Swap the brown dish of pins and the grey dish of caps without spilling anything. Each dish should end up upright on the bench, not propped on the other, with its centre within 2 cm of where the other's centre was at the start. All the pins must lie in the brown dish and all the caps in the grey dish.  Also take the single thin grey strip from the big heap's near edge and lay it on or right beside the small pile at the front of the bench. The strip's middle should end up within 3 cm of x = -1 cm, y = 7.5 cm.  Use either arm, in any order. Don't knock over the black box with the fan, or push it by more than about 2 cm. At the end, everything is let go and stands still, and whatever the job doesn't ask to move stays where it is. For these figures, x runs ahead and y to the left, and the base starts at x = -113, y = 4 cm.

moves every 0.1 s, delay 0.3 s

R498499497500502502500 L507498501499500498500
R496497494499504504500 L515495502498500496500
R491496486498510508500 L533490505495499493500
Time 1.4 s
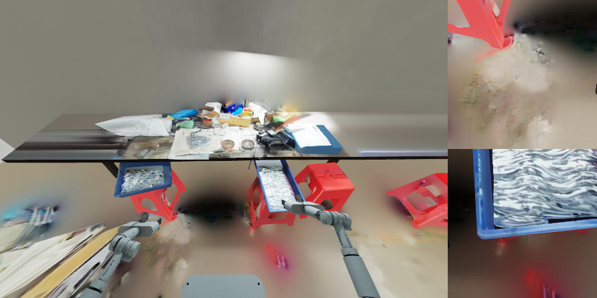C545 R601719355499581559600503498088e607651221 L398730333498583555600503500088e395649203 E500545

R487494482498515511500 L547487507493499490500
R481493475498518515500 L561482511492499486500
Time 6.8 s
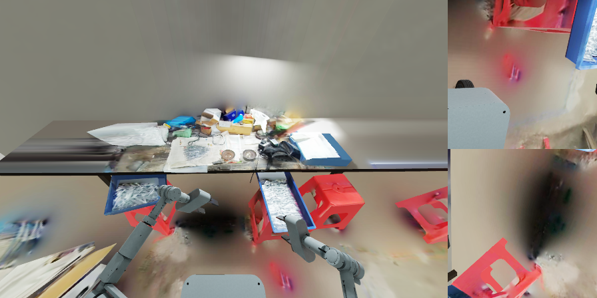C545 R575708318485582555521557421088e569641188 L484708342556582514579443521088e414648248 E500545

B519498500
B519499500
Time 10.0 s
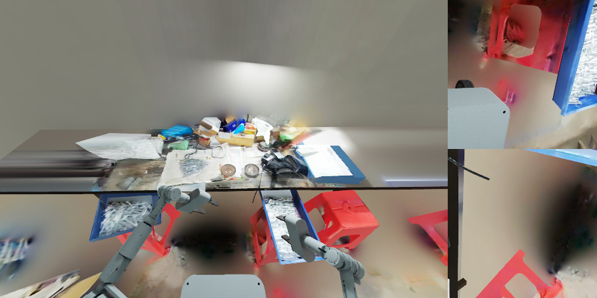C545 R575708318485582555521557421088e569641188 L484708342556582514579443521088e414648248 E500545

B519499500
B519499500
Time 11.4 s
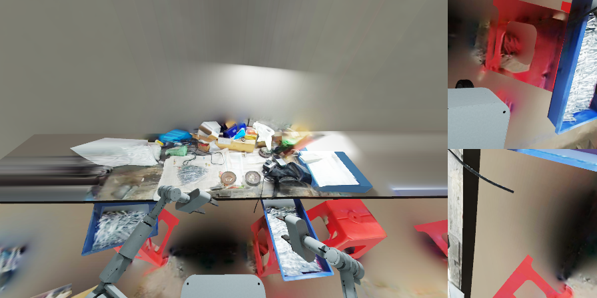C545 R575708318485582555521557421088e569641188 L484708342556582514579443521088e414648248 E500545

B519499500
B519499500
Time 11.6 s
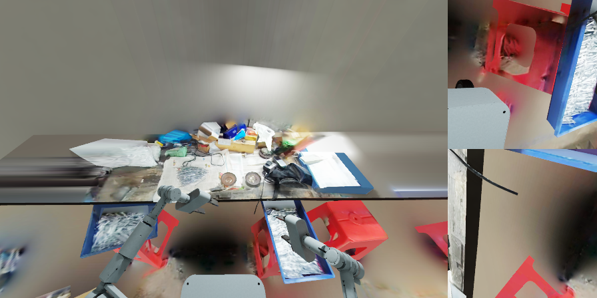C545 R575708318485582555521557421088e569641188 L484708342556582514579443521088e414648248 E500545

B520499500
B520499500
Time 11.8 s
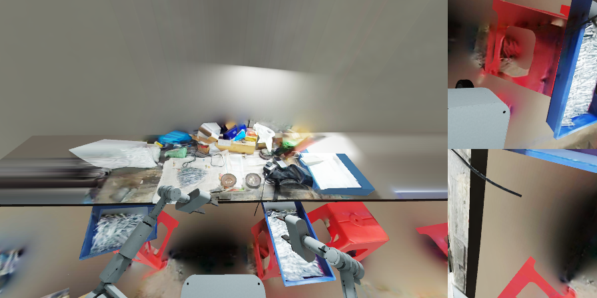C545 R575708318485582555521557421088e569641188 L484708342556582514579443521088e414648248 E500545

B520499500
B520498500
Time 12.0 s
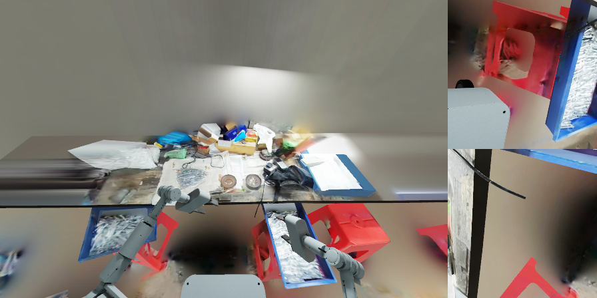C545 R575708318485582555521557421088e569641188 L484708342556582514579443521088e414648248 E500545

B519498500
B519498500
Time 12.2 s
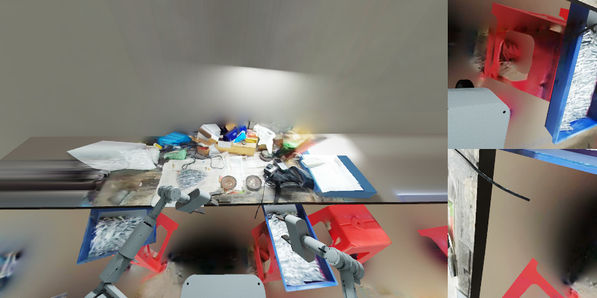C545 R575708318485582555521557421088e569641188 L484708342556582514579443521088e414648248 E500545

B519499500
B519499500
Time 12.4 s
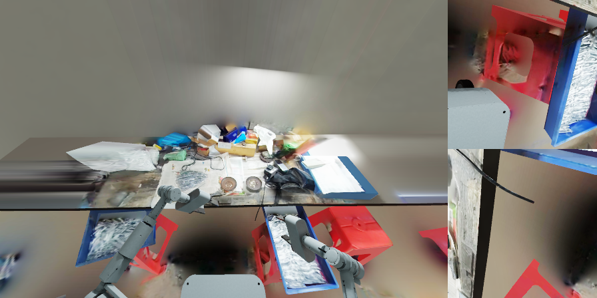C545 R575708318485582555521557421088e569641188 L484708342556582514579443521088e414648248 E500545

B520499500
B520499500
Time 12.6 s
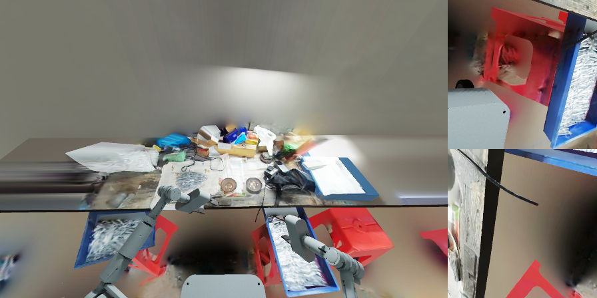C545 R575708318485582555521557421088e569641188 L484708342556582514579443521088e414648248 E500545

B520499500
B520499500
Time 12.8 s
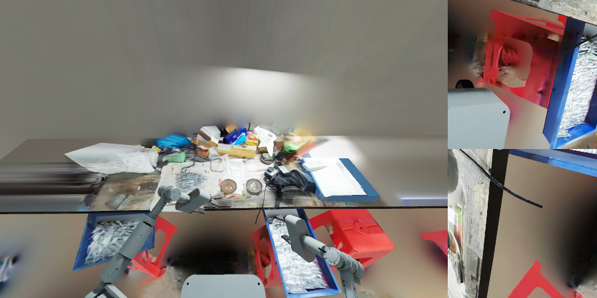C545 R575708318485582555521557421088e569641188 L484708342556582514579443521088e414648248 E500545

B519499500
B519499500
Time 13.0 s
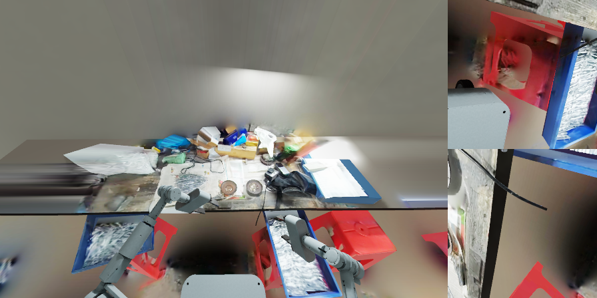C545 R575708318485582555521557421088e569641188 L484708342556582514579443521088e414648248 E500545

B519499500
B519499500
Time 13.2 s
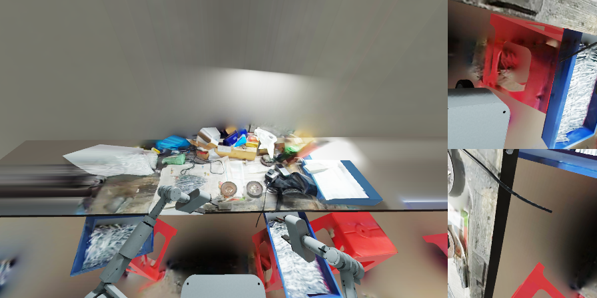C545 R575708318485582555521557421088e569641188 L484708342556582514579443521088e414648248 E500545

B519498500
B519498500
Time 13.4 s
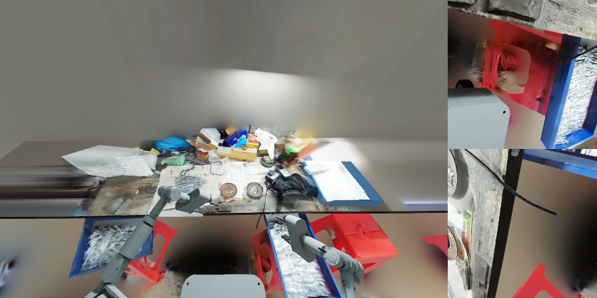C545 R575708318485582555521557421088e569641188 L484708342556582514579443521088e414648248 E500545

B520498500
B520499500
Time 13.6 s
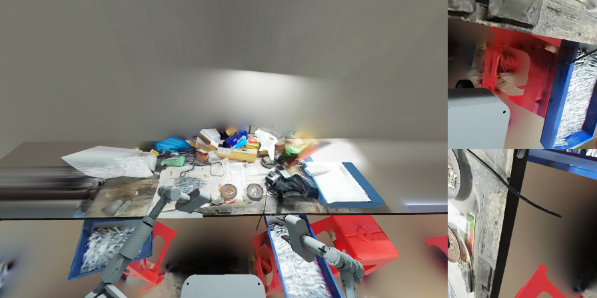C545 R575708318485582555521557421088e569641188 L484708342556582514579443521088e414648248 E500545

B520499500
B520499500
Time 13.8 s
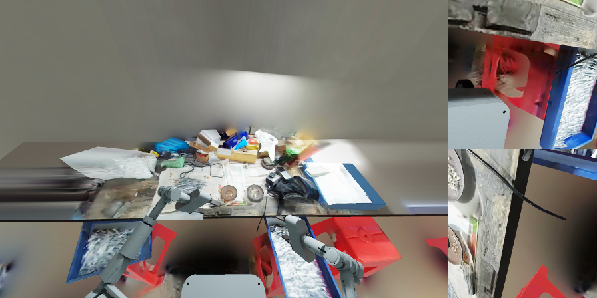C545 R575708318485582555521557421088e569641189 L484708342556582514579443521088e414648248 E500545

B519499500
B519499500
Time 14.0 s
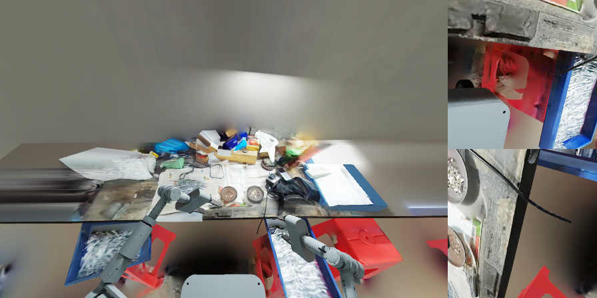C545 R575708318485582555521557421088e569641188 L484708342556582514579443521088e414648248 E500545

B519499500
B519499500
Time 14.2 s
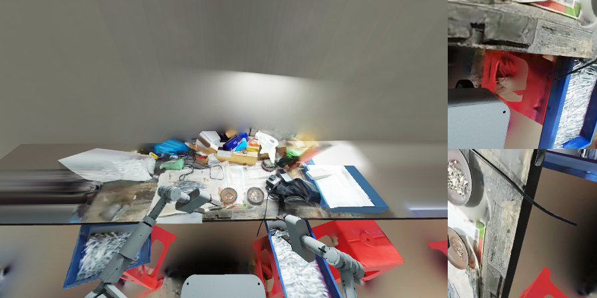C545 R575708318485582555521557421088e569641188 L484708342556582514579443521088e414648248 E500545

B520499500
B520499500
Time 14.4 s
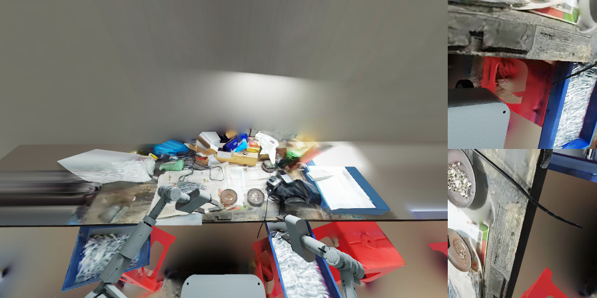C545 R575708318485582555521557421088e569641188 L484708342556582514579443521088e414648248 E500545

B520499500
B519498500
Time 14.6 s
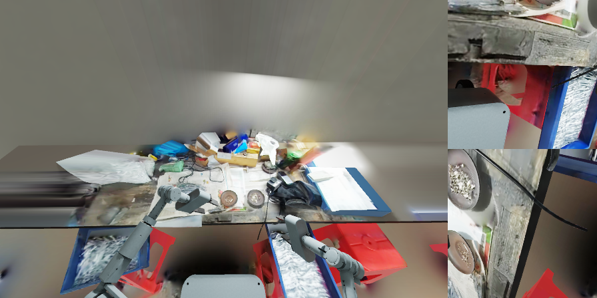C545 R575708318485582555521557421088e569641188 L484708342556582514579443521088e414648248 E500545

B519498500
B519498500
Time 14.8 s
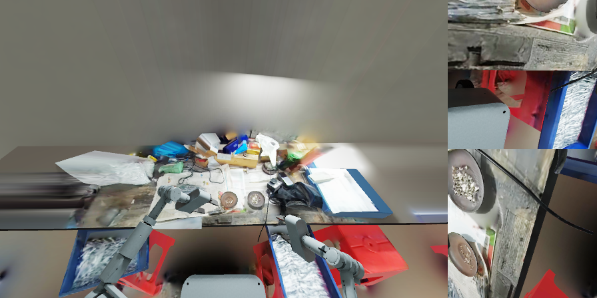C545 R575708318485582555521557421088e569641188 L484708342556582514579443521088e414648248 E500545

B519499500
B520499500
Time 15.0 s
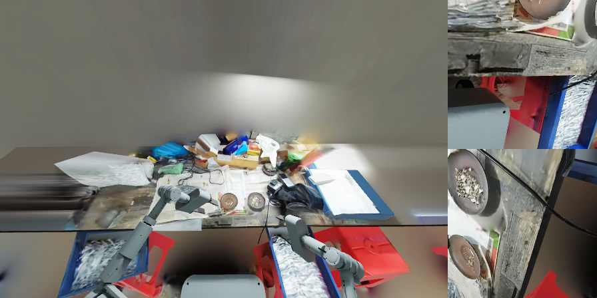C545 R575708318485582555521557421088e569641188 L484708342556582514579443521088e414648248 E500545

B520499500
B520499500
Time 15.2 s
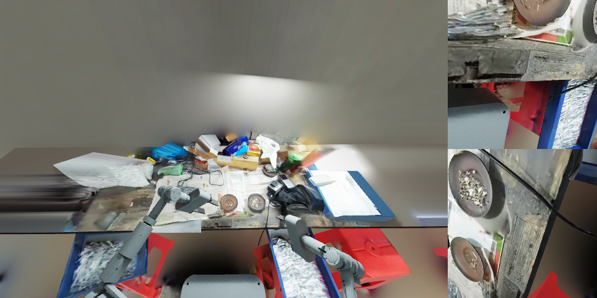C545 R575708318485582555521557421088e569641188 L484708342556582514579443521088e414648248 E500545

B519499500
B519499500
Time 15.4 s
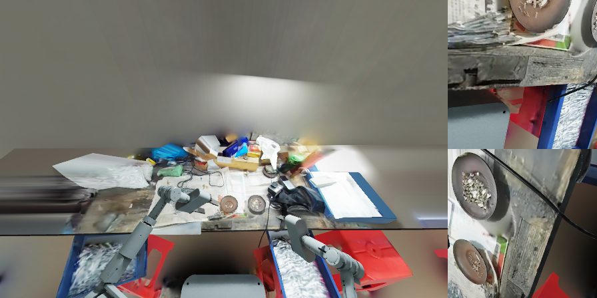C545 R575708318485582555521557421088e569641188 L484708342556582514579443521088e414648248 E500545

B519499500
B519499500
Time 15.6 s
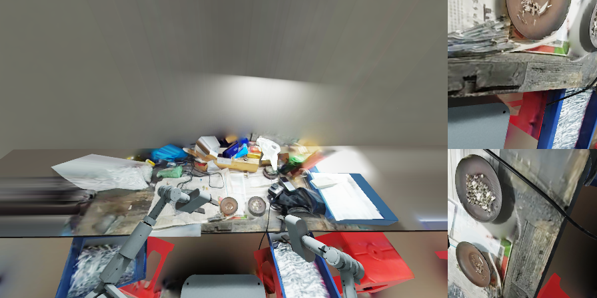C545 R575708318485582555521557421088e569641188 L484708342556582514579443521088e414648248 E500545

B520499500
B520499500
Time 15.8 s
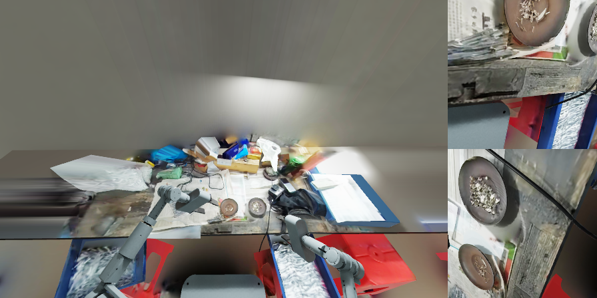C545 R575708318485582555521557421088e569641188 L484708342556582514579443521088e414648248 E500545

B520498500
B519498500
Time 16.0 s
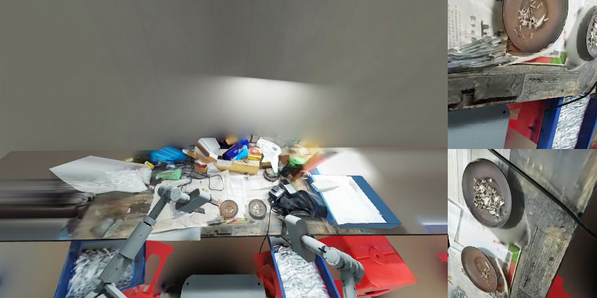C545 R575708318485582555521557421088e569641189 L484708342556582514579443521088e414648248 E500545

B519498500
B519499500
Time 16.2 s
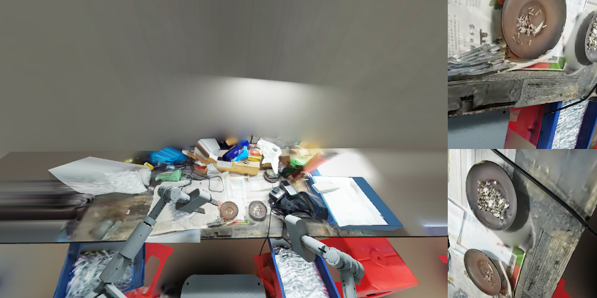C545 R575708318485582555521557421088e569641188 L484708342556582514579443521088e414648248 E500545

B519499500
B520499500
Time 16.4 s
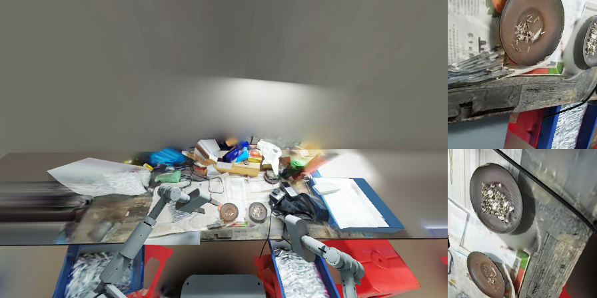C545 R575708318485582555521557421088e569641188 L484708342556582514579443521088e414648248 E500545

B520499500
B520499500
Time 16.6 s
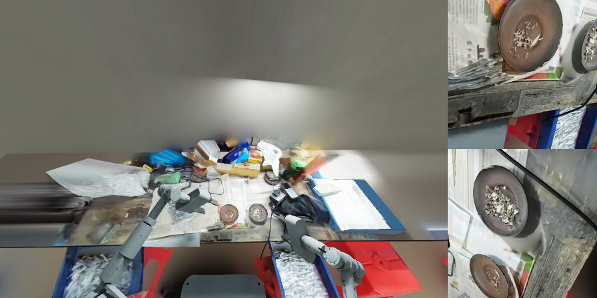C545 R575708318485582555521557421088e569641188 L484708342556582514579443521088e414648248 E500545

B520499500
B519499500
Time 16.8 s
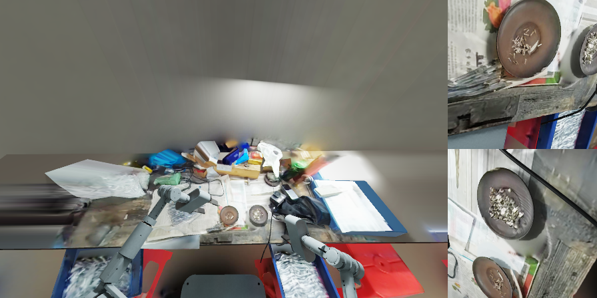C545 R575708318485582555521557421088e569641188 L484708342556582514579443521088e414648248 E500545

B519499500
B519499500
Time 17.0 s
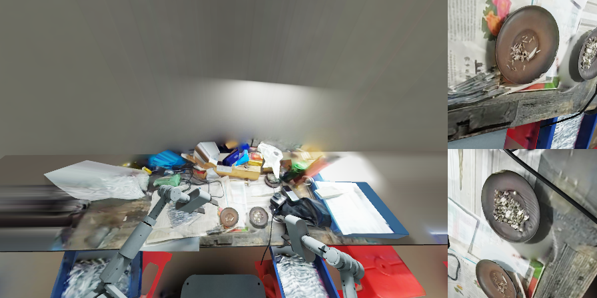C545 R575708318485582555521557421088e569641188 L484708342556582514579443521088e414648248 E500545

B519499500
B519498500
